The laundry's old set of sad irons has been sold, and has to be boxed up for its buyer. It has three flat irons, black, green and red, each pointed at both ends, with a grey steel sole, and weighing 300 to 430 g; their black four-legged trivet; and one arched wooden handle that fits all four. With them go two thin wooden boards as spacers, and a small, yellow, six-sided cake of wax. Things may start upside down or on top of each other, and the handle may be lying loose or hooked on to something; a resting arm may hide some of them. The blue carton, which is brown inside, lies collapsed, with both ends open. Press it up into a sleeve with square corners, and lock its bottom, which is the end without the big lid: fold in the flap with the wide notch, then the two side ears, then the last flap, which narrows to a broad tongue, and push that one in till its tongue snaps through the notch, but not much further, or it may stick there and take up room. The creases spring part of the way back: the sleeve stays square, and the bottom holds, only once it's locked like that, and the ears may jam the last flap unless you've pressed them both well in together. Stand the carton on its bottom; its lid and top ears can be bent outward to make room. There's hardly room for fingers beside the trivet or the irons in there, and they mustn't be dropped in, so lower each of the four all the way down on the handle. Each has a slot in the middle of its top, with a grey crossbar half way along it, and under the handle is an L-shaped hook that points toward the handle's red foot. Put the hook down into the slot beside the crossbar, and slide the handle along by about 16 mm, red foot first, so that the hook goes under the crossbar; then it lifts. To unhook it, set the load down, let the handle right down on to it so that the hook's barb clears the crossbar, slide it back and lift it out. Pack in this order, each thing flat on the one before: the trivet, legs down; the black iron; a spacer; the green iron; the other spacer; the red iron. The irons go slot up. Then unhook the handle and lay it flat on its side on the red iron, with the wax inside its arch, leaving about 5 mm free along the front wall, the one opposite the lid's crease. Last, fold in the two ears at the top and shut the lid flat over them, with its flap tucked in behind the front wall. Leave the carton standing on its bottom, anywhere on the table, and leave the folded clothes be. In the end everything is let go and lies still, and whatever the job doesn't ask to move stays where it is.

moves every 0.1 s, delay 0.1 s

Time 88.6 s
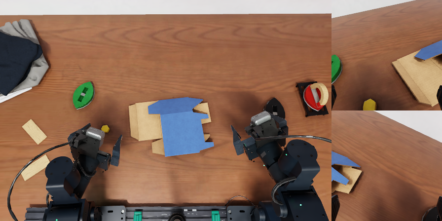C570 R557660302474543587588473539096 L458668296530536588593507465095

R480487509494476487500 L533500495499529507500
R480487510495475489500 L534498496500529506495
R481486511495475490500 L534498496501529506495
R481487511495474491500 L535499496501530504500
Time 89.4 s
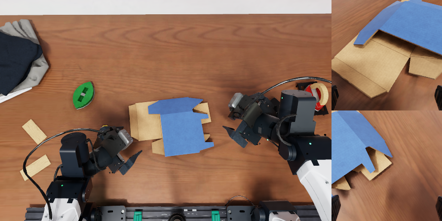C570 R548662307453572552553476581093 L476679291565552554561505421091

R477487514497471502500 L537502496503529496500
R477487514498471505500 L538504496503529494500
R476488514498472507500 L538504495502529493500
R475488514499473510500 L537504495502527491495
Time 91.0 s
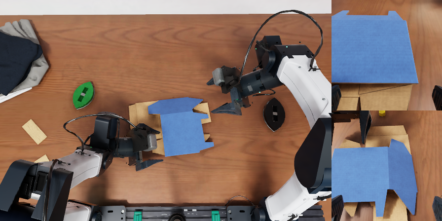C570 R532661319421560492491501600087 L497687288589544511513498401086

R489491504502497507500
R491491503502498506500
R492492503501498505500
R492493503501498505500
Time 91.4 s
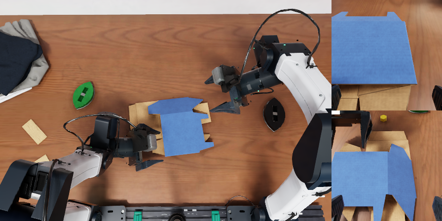C570 R531661319419558491489500599087 L497687288589544510512499401086

R492494503501498504500
R494496502500499503500
R496497501
R499498500
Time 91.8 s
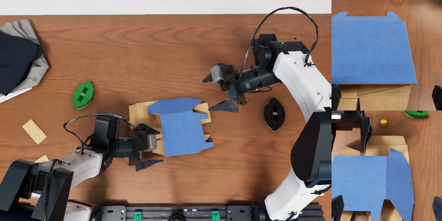C570 R530659320417555490488499599087 L497687288589544510512499401086

hold
hold
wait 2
L504511501
L508522501500501501500
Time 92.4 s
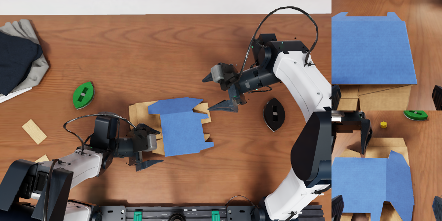C570 R529659320417555490488499599087 L497687288589543511512501401086

L506522496496501502500
L502516492493499502500
L504509495496498501500
L506512495495499501500
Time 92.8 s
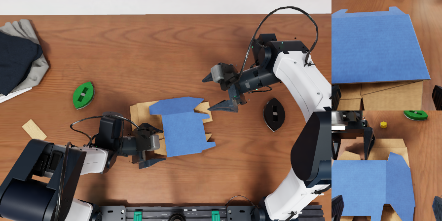C570 R529659320417555490488499599087 L499691290590542511510504401086

L507518492493499502500
L507518492493498502500
L508517493494498502500
L507518492493497503500
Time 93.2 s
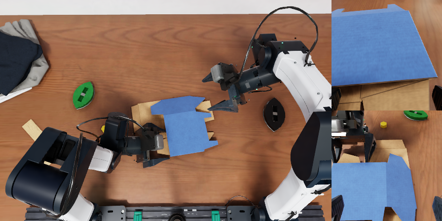C570 R529659320417555490488499599087 L503693291590542511509505401086

L503515492492497503500
L499511492493497503500
L497507496493497503491
L497506498492498503491
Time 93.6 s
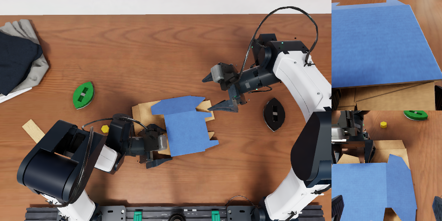C570 R529659320417555490488499599087 L504696290590543510510503401084

L497503501489498503486
L498499506488498502490
L497498505486498502485
L496499506485498502489
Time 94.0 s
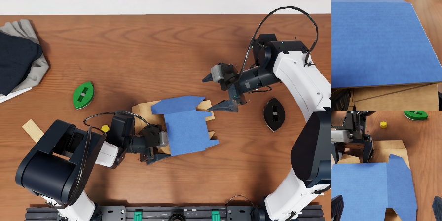C570 R529659320417555490488499599087 L505696291589545504509492401066

L495501507491497504485
L494505507497497505489
L494507506502497506484
L494509506503497507489
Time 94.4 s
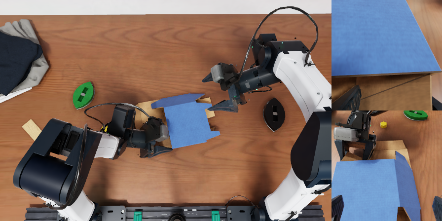C570 R529659320417555490488499599087 L505694293590544500507485401047

L494509505504497508485
L493509504504497508489
L493509504505496509485
L493508503504496509489
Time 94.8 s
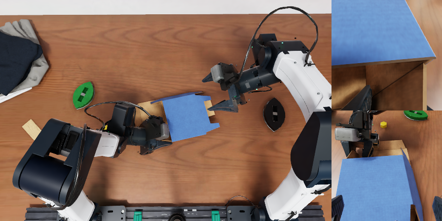C570 R529659320417555490488499599087 L505694296588546504508493401028

L493508503503496508485
L494507503503497508490
L494505503501497507485
L495502504500498506489
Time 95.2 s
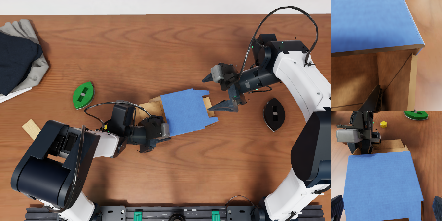C570 R529659320417555490488499599087 L504696298586551508510498401007

L497499504501498504500
L497500504501498504500
L497501502501498504500
L497500503501498503498
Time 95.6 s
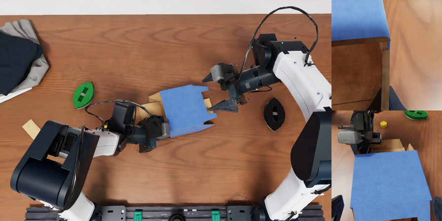C570 R529659320417555490488499599087 L504696298585552507510498400003

L497501502501497503498
L497501502501497503498
L497501501500498503498
L497501499
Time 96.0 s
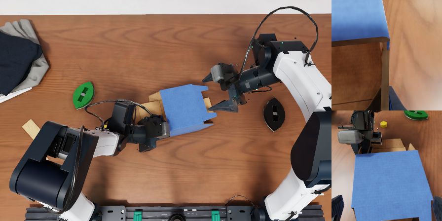C570 R529659320417555490488499599087 L503696299584553508511499401003

L498502499
L499502499
L499502499
L499502498
L499502499
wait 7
L492500498500500495498
L486499497501499491498
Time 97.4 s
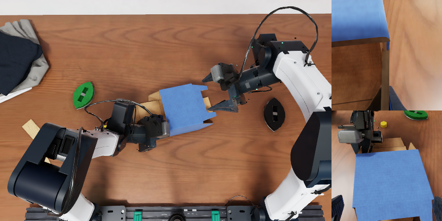C570 R529659320417555490488499599087 L503696299584554509511500401003

L484499494500500488498
L491497493500502489498
L494496491500504489498
L494496491500504489498
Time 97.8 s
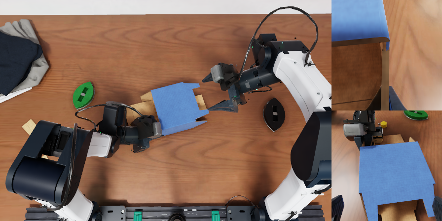C570 R529659320417555490488499599087 L498696299586549513515500401003

L494495491500504489498
L494495491500503489498
L494495491500503489498
L494495491500503488498
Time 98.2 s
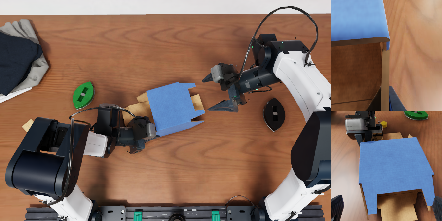C570 R529659320417555490488499599087 L495696299589543513515500401003

L497495492500504490498
L499494492500504492498
L501494493500503493498
L502494494500503494498
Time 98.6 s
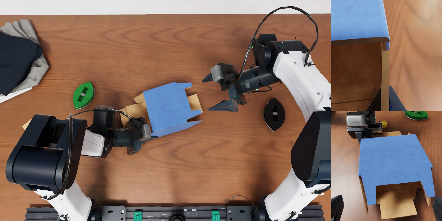C570 R529659320417555490488499599087 L493696298591539513514500401003

L502495494500503494498
L502495494500503494498
L502495495500503495498
L502496496499502496498
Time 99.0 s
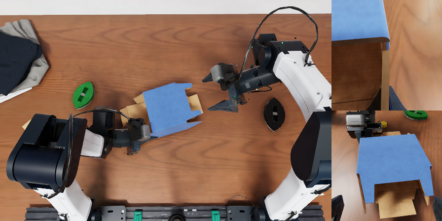C570 R529659320417555490488499599087 L494696298592537512514499401003

L501497497
L500499498
hold
hold
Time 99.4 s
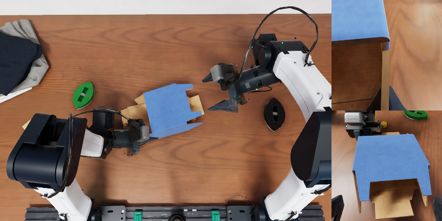C570 R529659320417555490488499599087 L494695297593534511512498401003

hold
hold
L501501501500500507498
L503502501499500514498
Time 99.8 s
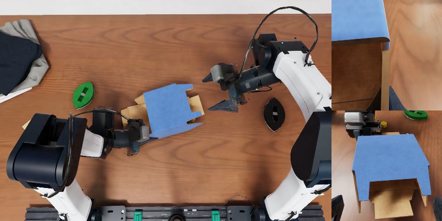C570 R529659320417555490488499599087 L494695296593534510512497401003

L503500505502500519498
L505497514506500522498
L503497516508500517514
L501497516509500511507
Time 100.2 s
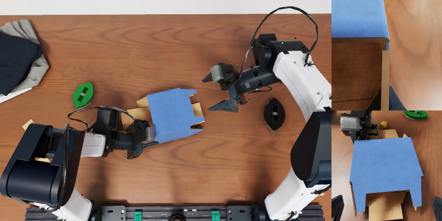C570 R529659320417555490488499599087 L494696293587549506512491401004

L500497514508499506500
L501495513507500504500
L501494512506500504500
L501494512507500504500
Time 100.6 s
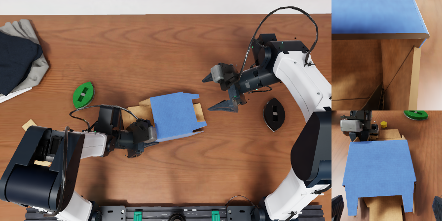C570 R529659320417555490488499599087 L494697294585553507512493401008

L502495511506500503500
L503497504504494499507
L505500499502489497507
L503504486495489495519
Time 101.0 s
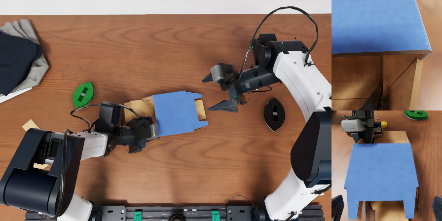C570 R529659320417555490488499599087 L495695299583553515514506401013

L500510478489493495516
L499508482489495496507
L500508483491498496516
L500508481492499495515
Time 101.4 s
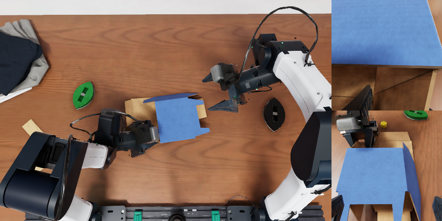C570 R529659320417555490488499599087 L496695297584549522522506403034

L500509481492500496507
L501511478491501495516
L502509479492501494516
L501510478491501495507
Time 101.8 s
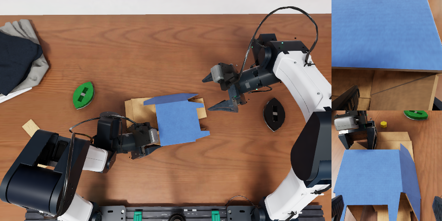C570 R529659320417555490488499599087 L496695296586546524523508403056

L501509480490501497500
L501507483491501498500
L500507485492501498500
L500507486492501498500
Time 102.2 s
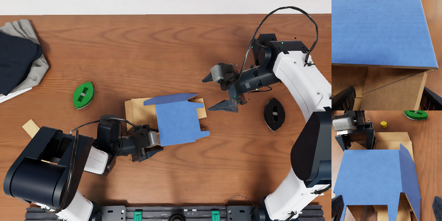C570 R529659320417555490488499599087 L496695295586545523523506403060

L500506486492501498500
L500505489494501498500
L500503493496501499500
L500502495
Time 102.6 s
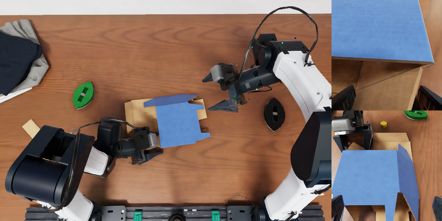C570 R529659320417555490488499599087 L496697292587544520523500403060

L500501498
hold
hold
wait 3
L500499500500504500516
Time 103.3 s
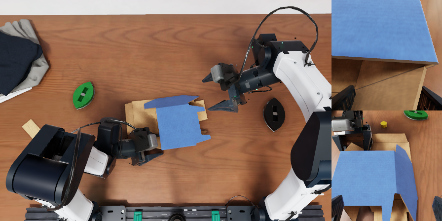C570 R529659320417555490488499599087 L497697291588544519522499402060

L501498500500509500516
L505497504503507501508
L508498507506504501500
L509499508505501501500
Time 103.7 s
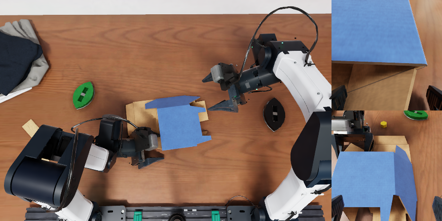C570 R529659320417555490488499599087 L498696289589544511514495401076

L508500509504500501500
L507499510503499501500
L508499511503498501500
L510499511503498502500
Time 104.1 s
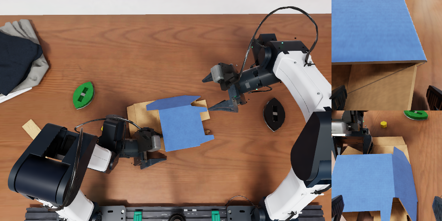C570 R529659320417555490488499599087 L500696289590543509512496401076

L510499512502498501500
L507499512502498501500
L504499512502498501500
L502499511503498501500
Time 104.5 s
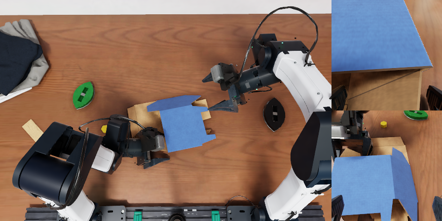C570 R529659320417555490488499599087 L502697289590544509512496401076

L502499511503498501500
L502499511503498501500
L502499511503498501500
L501499509503498501500
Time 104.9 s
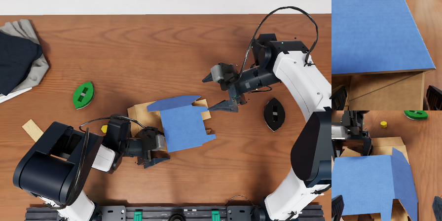C570 R529659320417555490488499599087 L503697290589544509512496401076

L501499507
L501499504
L501499502
hold
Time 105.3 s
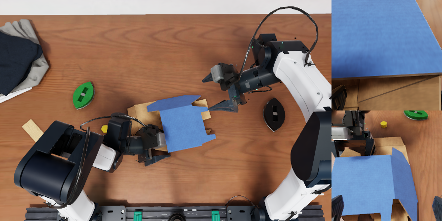C570 R529659320417555490488499599087 L503697292589545512514498401076

hold
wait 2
L500501499
L500503499
L500506499
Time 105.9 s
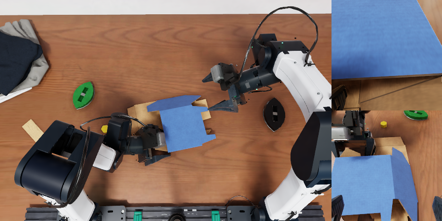C570 R529659320417555490488499599087 L503697292589544513514499401076

L500500500
L500500500500500500500
hold
hold
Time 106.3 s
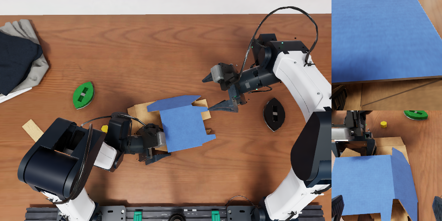C570 R529659320417555490488499599087 L503697293589543512514500401076

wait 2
L499497498
L499494498
L502494497499498502500
L506494496499496503500
L507496494498494505500
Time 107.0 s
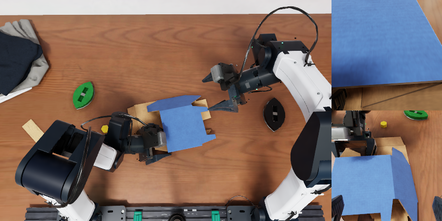C570 R529659320417555490488499599087 L504696292589544513514500401076

L506498493497493505500
L502498497498494504500
L499500499499495503500
L497503500499496501500
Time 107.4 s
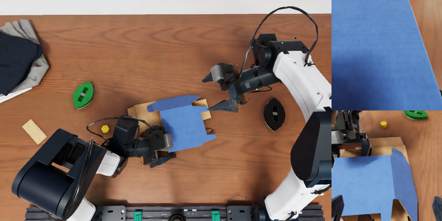C570 R529659320417555490488499599087 L507695291586549515518499402076

L498506498
L497505499498499501492
L495507499495499502492
L495503502492499501487
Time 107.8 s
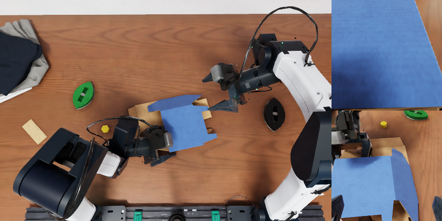C570 R529659320417555490488499599087 L506696291586549517520499402071

L497498506491500499491
L498496507489500498487
L497496507488500498491
L497498507493499500487
